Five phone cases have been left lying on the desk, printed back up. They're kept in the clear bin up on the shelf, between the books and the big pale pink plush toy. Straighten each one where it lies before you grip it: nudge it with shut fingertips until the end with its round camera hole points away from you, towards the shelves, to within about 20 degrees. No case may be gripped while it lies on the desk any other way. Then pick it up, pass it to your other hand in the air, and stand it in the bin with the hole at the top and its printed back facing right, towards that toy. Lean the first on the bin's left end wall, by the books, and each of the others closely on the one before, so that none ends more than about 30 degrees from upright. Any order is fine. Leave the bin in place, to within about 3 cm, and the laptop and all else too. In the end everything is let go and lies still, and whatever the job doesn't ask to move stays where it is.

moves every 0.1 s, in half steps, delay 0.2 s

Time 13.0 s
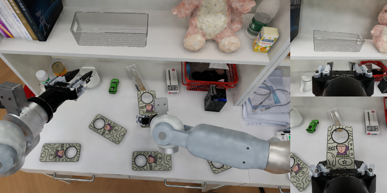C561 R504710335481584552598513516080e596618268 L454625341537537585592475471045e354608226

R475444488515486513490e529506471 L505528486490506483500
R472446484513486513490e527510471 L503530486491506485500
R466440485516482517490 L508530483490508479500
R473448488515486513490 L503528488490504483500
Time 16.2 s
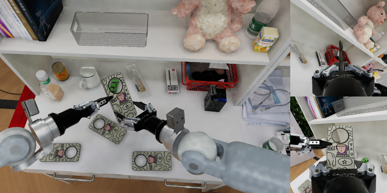C561 R479668327429539558570529565080e614616249 L471650333574526562556424467010e353609223

hold
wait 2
R500502500500500500523
R500502500500500500523
R500500500500500500518
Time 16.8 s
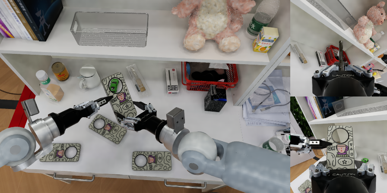C561 R479667327429539558570529565081e614616249 L471650334574526562556424466010e353609223

R500498502500500500506
hold
hold
hold
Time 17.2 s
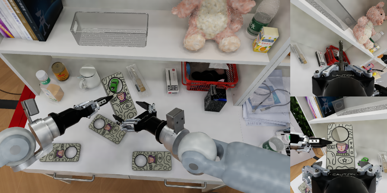C561 R479668327429540558570529565101e615616248 L471649333574526562556424466010e353609223

R523488484
R543478464
R548476457498502500500
R549496461492504497460 L487478509507492505491
R555516467487506493460 L475454516513484511491
R558522471487508493460 L477438516515484513491
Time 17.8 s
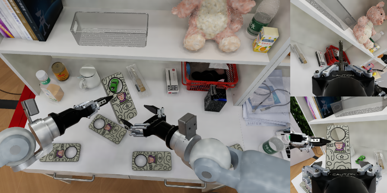C561 R488666321430541558571530564097e620613240 L470649334572527564557425467010e353608223

R556530473487508493460e521498448 L479440512515484511491
R554538475485508491460e518500452 L477438514517484510491
R556540477483510494460 L477442514515484513491
R556538477485508493468 L477440516515484513491
